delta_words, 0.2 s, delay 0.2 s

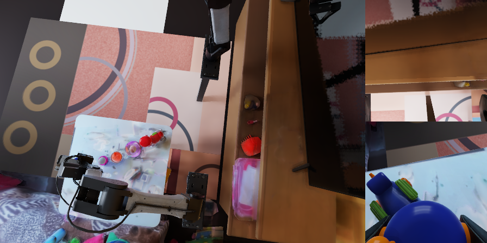R -501 936 -45, -64 74 19, 30 2 95, 61. L 408 499 433, 45 89 -9, -14 -3 -99, 98. Camera 1091, 0 99 17, 100 0 0

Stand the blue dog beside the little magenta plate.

R left 2 down 40 near 14 tipright 2 close 41 L right 0 tipaway 0
